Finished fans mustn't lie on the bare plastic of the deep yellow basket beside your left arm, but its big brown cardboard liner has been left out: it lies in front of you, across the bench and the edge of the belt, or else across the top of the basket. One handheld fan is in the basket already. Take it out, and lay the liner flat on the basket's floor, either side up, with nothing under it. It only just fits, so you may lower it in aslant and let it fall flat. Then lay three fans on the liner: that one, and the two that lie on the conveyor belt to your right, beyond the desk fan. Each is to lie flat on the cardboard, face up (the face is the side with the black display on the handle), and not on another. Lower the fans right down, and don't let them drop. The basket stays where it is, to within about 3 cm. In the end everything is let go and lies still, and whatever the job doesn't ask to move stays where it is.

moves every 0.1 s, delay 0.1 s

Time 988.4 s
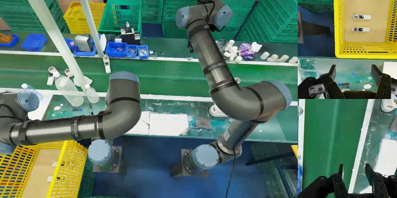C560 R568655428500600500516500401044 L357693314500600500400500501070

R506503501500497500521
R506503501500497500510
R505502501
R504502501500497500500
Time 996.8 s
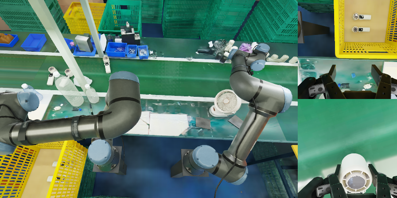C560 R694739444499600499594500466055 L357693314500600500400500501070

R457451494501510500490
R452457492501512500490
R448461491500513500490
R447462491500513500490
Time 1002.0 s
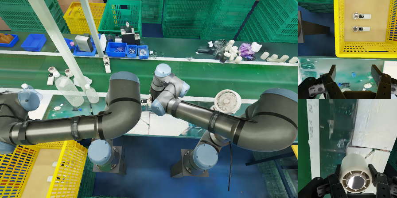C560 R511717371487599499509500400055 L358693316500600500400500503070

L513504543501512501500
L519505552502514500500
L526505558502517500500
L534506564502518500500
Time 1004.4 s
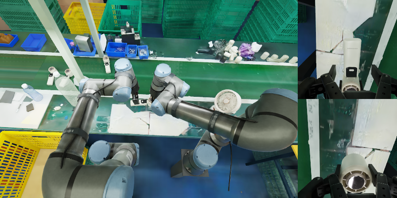C560 R511717371487599499509500400055 L488705369518598502490500599070

hold
hold
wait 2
L500506500
L501511501
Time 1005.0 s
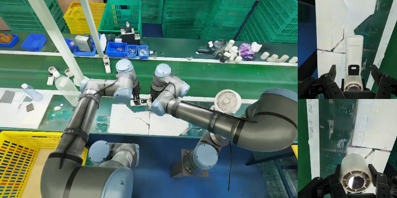C560 R511717371487599499509500400055 L489705369518598502491500600070

L501515501
L502514501500500499500
L501515501
L501515501
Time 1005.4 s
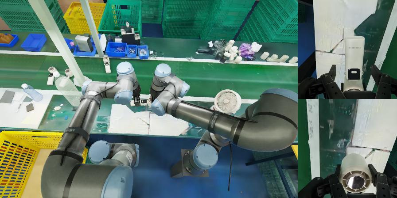C560 R511717371487599499509500400055 L490710369519598502491500600070

L500515502500500499494
L501515502500500498494
L501515502500500498491
L501515501
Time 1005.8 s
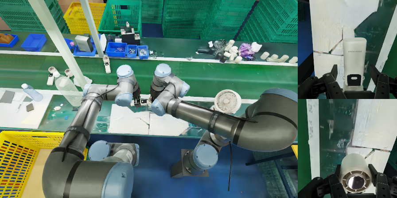C560 R511717371487599499509500400055 L491715369520598502491500600065

L500509501500500500460
L499504501500500500460
L499500500500500500460
L499500500500500500460
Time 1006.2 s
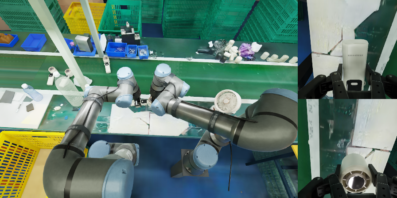C560 R511717371487599499509500400055 L491718370521598502491500600044

L500500500500500500460
L500500500500500500460
L500500500500500500460
hold
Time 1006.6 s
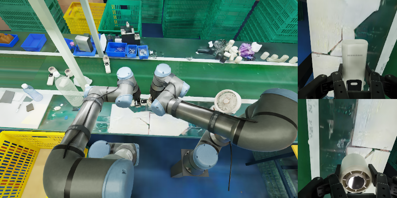C560 R511717371487599499509500400055 L491718370521598502491500600042

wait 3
R500500501500500500528
R500500500500500500528
R500500500500500500528
R500500500500500500523
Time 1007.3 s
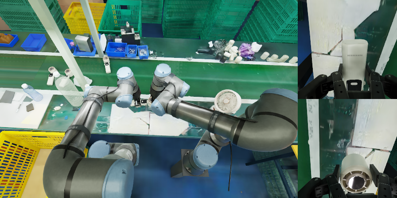C560 R511717371487599499510500400065 L491718370521598502491500600042

R500500500500500500511
hold
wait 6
R504492501 L496493500
R508485501 L492485499
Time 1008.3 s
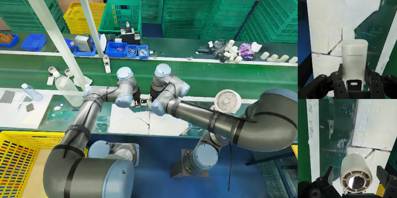C560 R511717371487599499510500400082 L491718369521598502491500600042

R514473502 L486474499
R517468502 L483468499
R521465511 L472466495501501500490
R524467519 L463466490501503501490
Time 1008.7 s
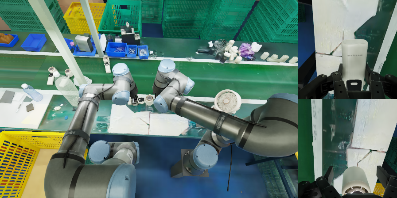C560 R516708371487599499510500400082 L485710369521598501492500600042

R527466526 L455466486501505502490
R529465526 L454464485500506502490
R529464526 L452464485500505502490
R529466526 L452464485500505502490
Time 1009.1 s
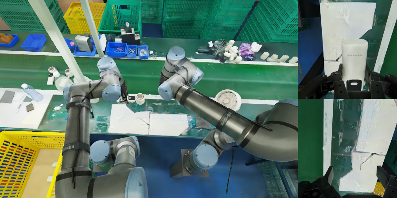C560 R526695380487599499510500400082 L470697364519598500498500600042

R529466526 L452464485501505502490
R529465527 L453464484500506502490
R529465527 L452464484500505502490
R529465527 L452464484500505502490
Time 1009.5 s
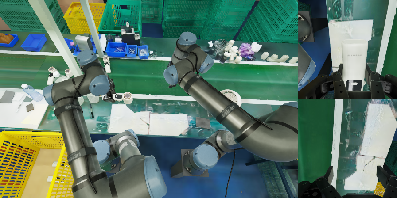C560 R537683389487599499510500400082 L452685359517599499504500600042

R529466526500500500505 L452464484501505502490
R529465527500500500505 L453464484500506502490
R525470523500500500505 L459469486500505502490
R521475520 L465474489500504501490
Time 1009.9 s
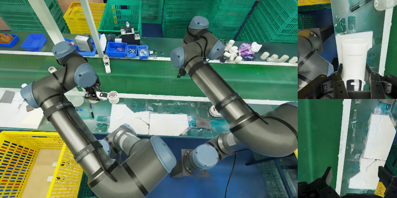C560 R548670398487599499509500400087 L435672354515599498511500599042

R512487510 L480485494
R505494505 L491493498
hold
hold
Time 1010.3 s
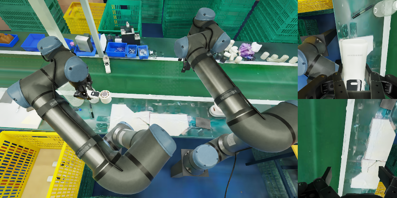C560 R552665402487599499509500400088 L428667352514599498514500599042

L496500501
L484502502
L465504502499499501490
L445507500
L428510495498498500490
L414515486
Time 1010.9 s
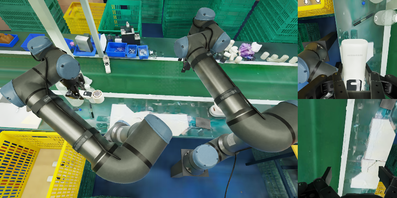C560 R552665402487599499510500400088 L415669353513599497513501599042

L403519474498498499490
L396523458498498499490
L393526441497497498490
L395531423498497497490
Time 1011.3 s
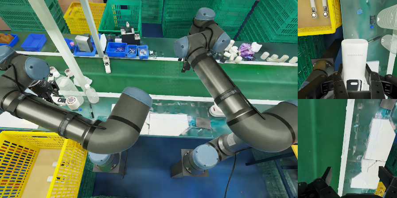C560 R552665402487599499510500400088 L379676344515599495510503599042

L402535406498498496490
L414538391499498495490
L429540380500498495490
L446542374501497495490
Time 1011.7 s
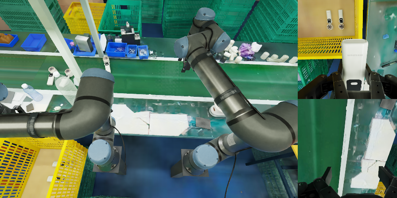C560 R552665402487599499510500400088 L344689311520598493508505600042

L463543373502498495490
L479542377502498495490
L493539387502498495490
L503535400502498496490
